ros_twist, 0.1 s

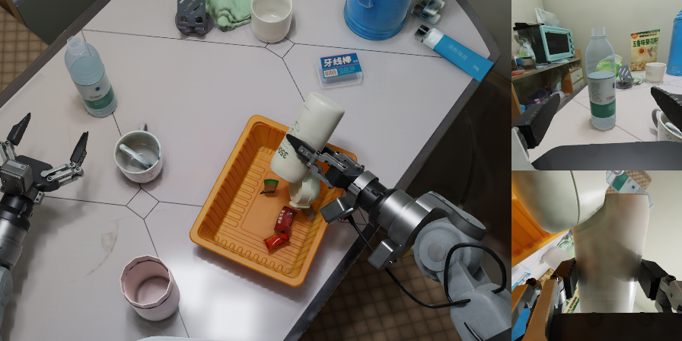R 521 -60 138, 64 76 -14, -39 47 79, 60. L 522 342 129, 97 -24 -1, -24 -97 0, 100. Camera 46 -29 1132, 38 3 -92, 9 -100 0

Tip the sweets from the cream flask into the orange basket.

right_twist: {linear: {x: -0.010, y: 0.011, z: 0.012}, angular: {x: -0.32, y: -0.30, z: 0.03}}
right_gripper: {position: 0.044}
left_twist: {linear: {x: 0.000, y: 0.000, z: 0.000}, angular: {x: 0.00, y: 0.00, z: 0.00}}
left_gripper: {position: 0.100}
